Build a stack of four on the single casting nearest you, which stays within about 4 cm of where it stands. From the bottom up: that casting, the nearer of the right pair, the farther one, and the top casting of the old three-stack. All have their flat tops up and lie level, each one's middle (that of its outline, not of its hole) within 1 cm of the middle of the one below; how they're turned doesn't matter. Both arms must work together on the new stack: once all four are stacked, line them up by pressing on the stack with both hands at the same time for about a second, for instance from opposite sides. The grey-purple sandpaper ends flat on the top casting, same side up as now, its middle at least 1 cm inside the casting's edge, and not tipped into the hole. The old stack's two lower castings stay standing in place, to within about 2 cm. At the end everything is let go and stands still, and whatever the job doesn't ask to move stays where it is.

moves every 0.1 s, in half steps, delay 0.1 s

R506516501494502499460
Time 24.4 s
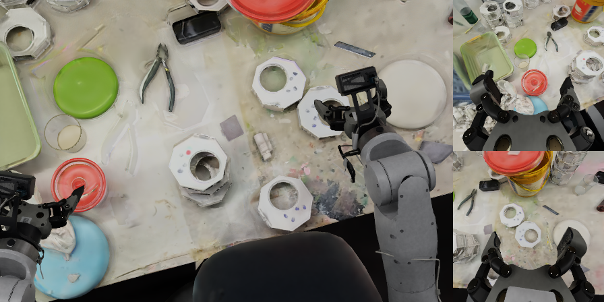C580 R559772326478560577596499527121e585765207 L417760283511555583599503485121e441753163

R510534502486502498460
R520558503471506493460
R526574504461508492460
R525574508457508491472
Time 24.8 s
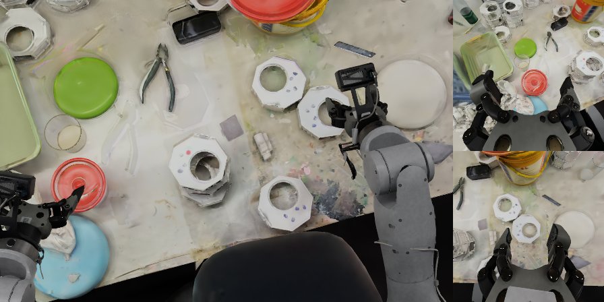C580 R563783326483574565597501524062e584765213 L417760283511555583599503485121e441753163

R525576508453510490487
R525572510455510489500
R525570510459508491500e530478580
R519554509473506494500e547476560
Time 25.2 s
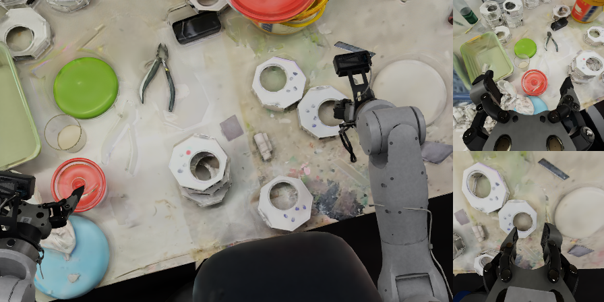C580 R566800326491592537599503516049e585763227 L417760283511555583599503485121e441753163

R527540506483502491500
R514522502490500496500
R504506501e511494510
hold
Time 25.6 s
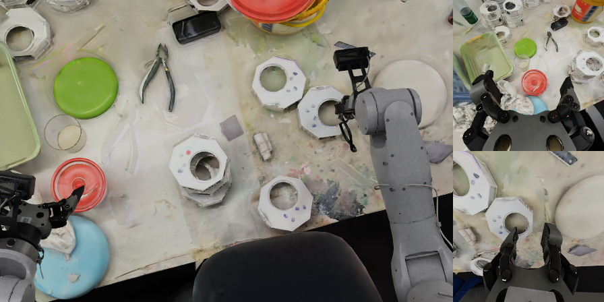C580 R569805327494595530599501515049e589760233 L417760283511555583599503485121e441753163

hold
hold
hold
R502520500
R502540498
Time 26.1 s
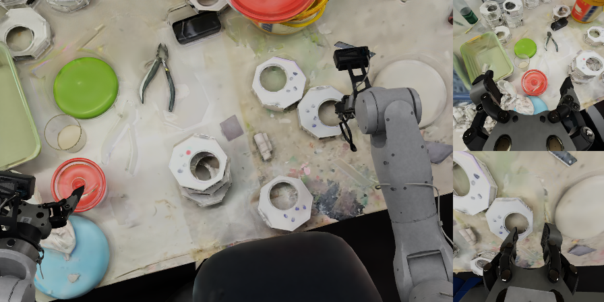C580 R570805328495595530599501515049e590760233 L417760283511555583599503485121e441753163

R501556494
R497562493
R497550495e513498496
R497536495e516496501
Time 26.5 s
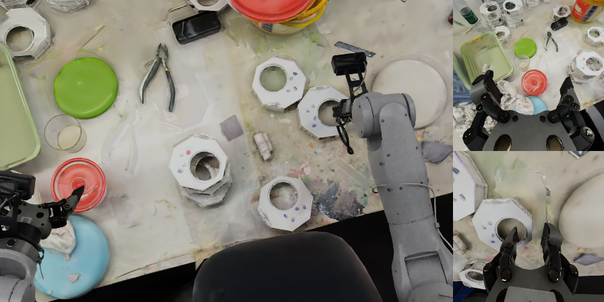C580 R569816327494595530599502515049e590761232 L417760283511555583599503485121e441753163

R504518499
R502506498
hold
hold
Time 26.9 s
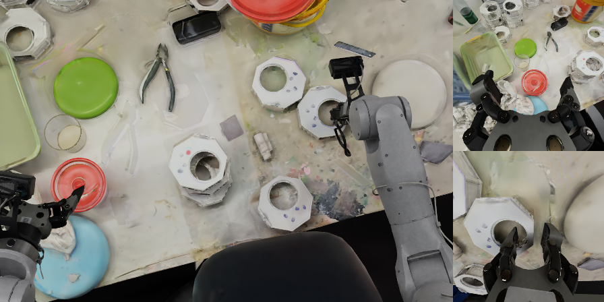C580 R570818327495595530599501515049e591760232 L417760283511555583599503485121e441753163

R500500500500500500460
R500500500500500500460
R500500500500500500464
R500500500500500500483
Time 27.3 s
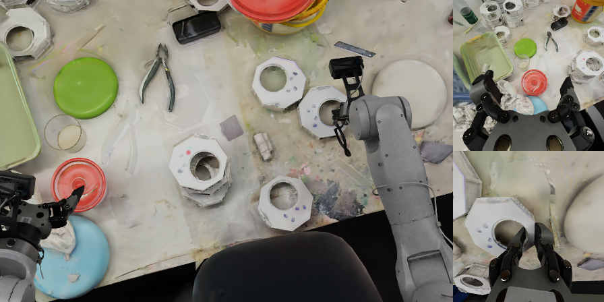C580 R570818327495595530599501515017e592760232 L417760283511555583599503485121e441753163

R500500500500500500484
R500500500500500500484
R505482497
R509462493
R496442475502484500490
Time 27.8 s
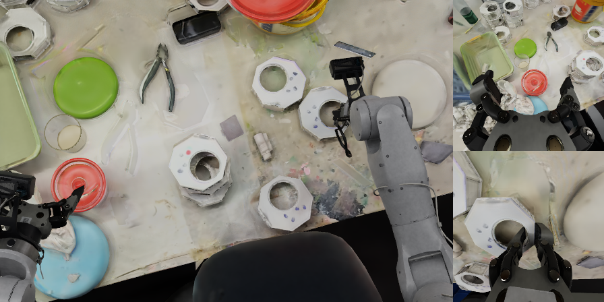C580 R570815326495596529599501515017e594760231 L417760283511555583599503485121e441753163

R481432456502468500490
R461456443502456498490e560484477
R449482441502448498490e564480482
R449496437501442496490
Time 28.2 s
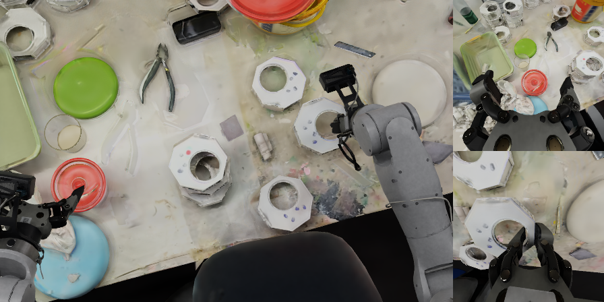C580 R562806315485595527590501544017e601758228 L417760283511555583599503485121e441753163

R450494443500442498490
R448494445500444500490e546474505
R450496447500444500490e548468514
R456494448503442496490
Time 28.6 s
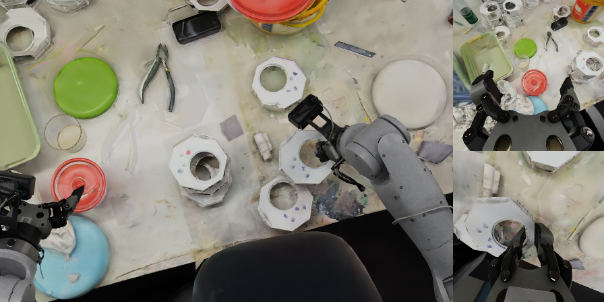C580 R551806303476595518563502578017e609754227 L417760283511555583599503485121e441753163

R450492447502444498490
R442492442502446500490e522476526
R441492442502450500490e521474534
R457494455502462498490
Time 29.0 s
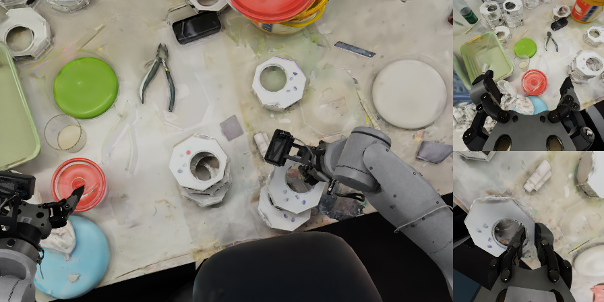C580 R539805291471595508528501596017e614750231 L417760283511555583599503485121e441753163

R465494468500476500490
R480496485500488500490e503490517
R488494496e508488513
R501496504
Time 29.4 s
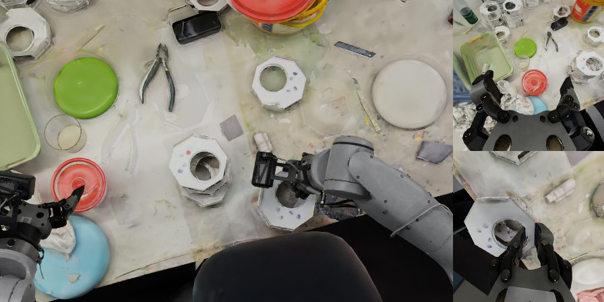C580 R535804287470595505518501598017e614748234 L417760283511555583599503485121e441753163

hold
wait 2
R500506500
R502514498
R505520495
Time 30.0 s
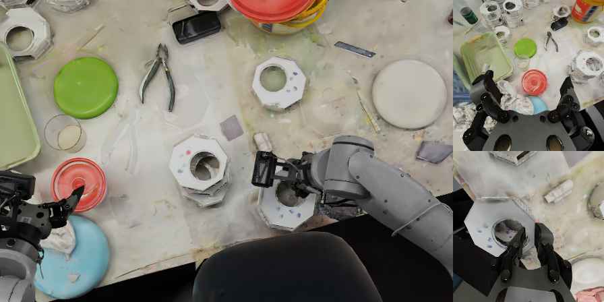C580 R534805287470595505518500598017e615747235 L417760283511555583599503485121e441753163

R505520497e514484512
R502518498e516480517
R508516503
R506508503
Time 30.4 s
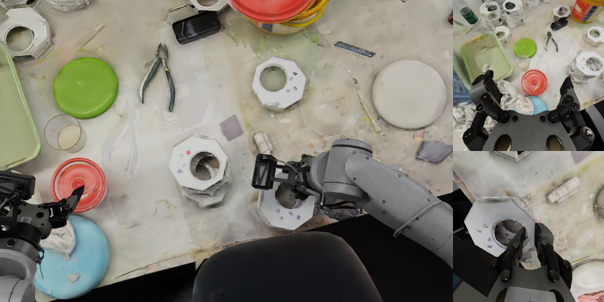C580 R535809287470595505518500598017e617746236 L417760283511555583599503485121e441753163

R504504501
hold
hold
hold
R500500500500500500540
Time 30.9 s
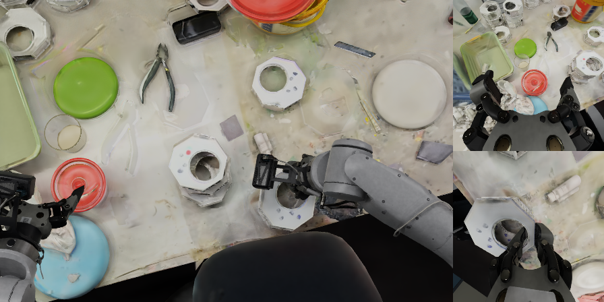C580 R535809287470595505518500598017e617745236 L417760283511555583599503485121e441753163

R500500500500500500540
R500482500500500500536
R500462500500500500516
R501434518504512501505e516472525
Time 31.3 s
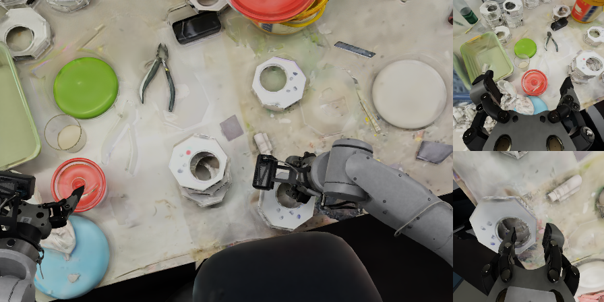C580 R535806286470595504518501598059e618744237 L417760283511555583599503485121e441753163

R503418533504524501500e517466533
R507448558508538501500
R506484576510550504500
R505504572505554505500
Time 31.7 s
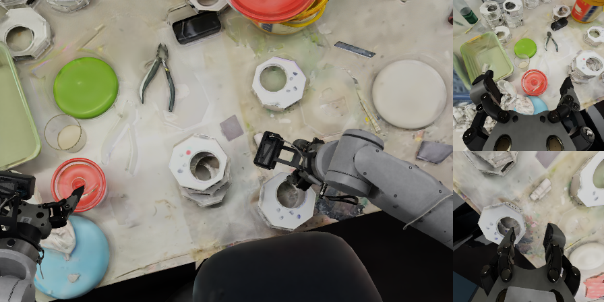C580 R537796297472594517544497590060e618742241 L417760283511555583599503485121e441753163

R502510565505556505500e481508515
R500512563505554505500e479506517
R502512561506552503500
R499510559507554505500
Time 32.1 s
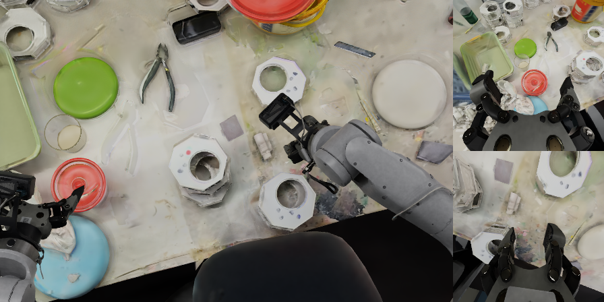C580 R539798310480593531577495564061e613744243 L417760283511555583599503485121e441753163

R497510558507554507500
R499512559505554507500
R499512559505554505500e451512525
R496508562505554505500e445512528
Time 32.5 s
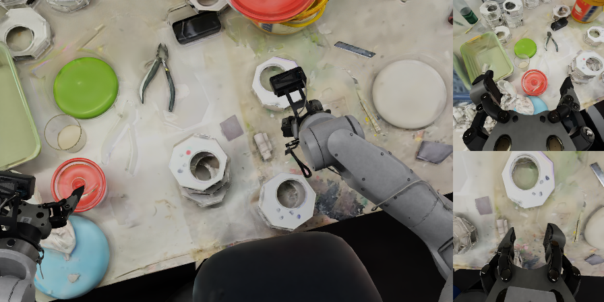C580 R540801323492590542596496526061e604749246 L417760283511555583599503485121e441753163

R498510564505552505500
R497512568505552507500
R498512573505552505500
R496508562503540505500e415514515
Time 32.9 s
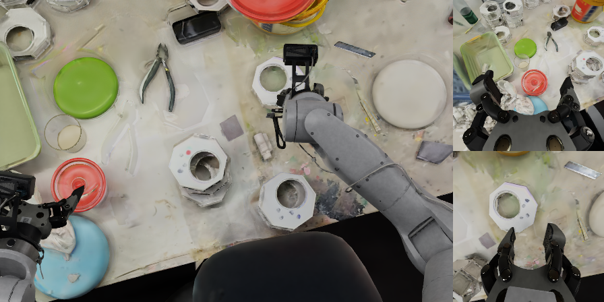C580 R542804337508588546599498487061e592751250 L417760283511555583599503485121e441753163

R492506547503526505500e420514503
R489508518499514506500
R489506502
R496500499
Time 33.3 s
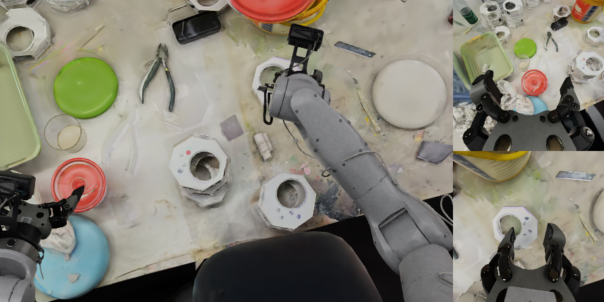C580 R541805343512588546597500476061e581752252 L417760283511555583599503485121e441753163

hold
hold
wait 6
R500520500500500500518
R500540500500500500518
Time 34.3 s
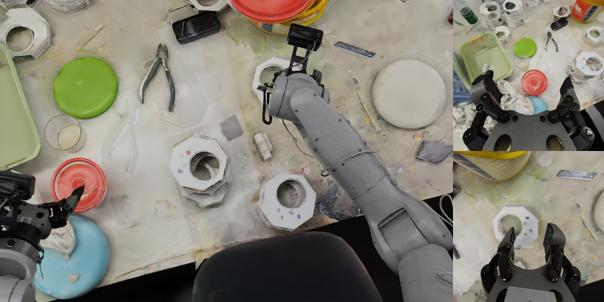C580 R541805344511587547597501476067e580753251 L417760283511555583599503485121e441753163

R501560494498500500511
R501564494e454522468
R499554494e454520470
R492544487
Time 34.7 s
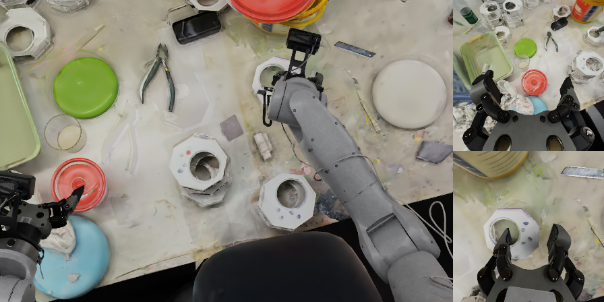C580 R541816344512587547597500476078e575755248 L417760283511555583599503485121e441753163

R497522493
R500510498
R500504498
hold
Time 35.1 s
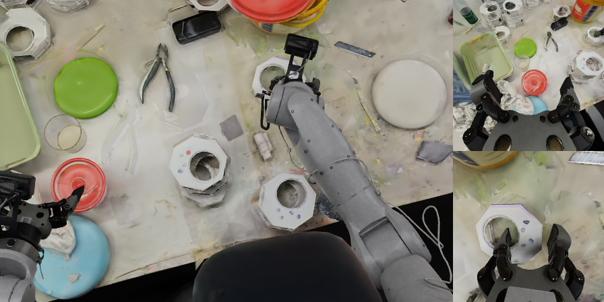C580 R541818343511588547597501475078e572756246 L417760283511555583599503485121e441753163

hold
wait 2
R502502500500498500460
R502500500500498500460
R502500500500500498460
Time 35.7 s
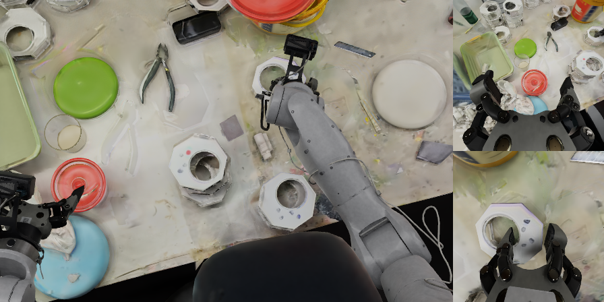C580 R541818343511588547597501476050e573756246 L417760283511555583599503485121e441753163

R500500500500500498460
R500500500500500500460
R500500500500500500460
R500480500
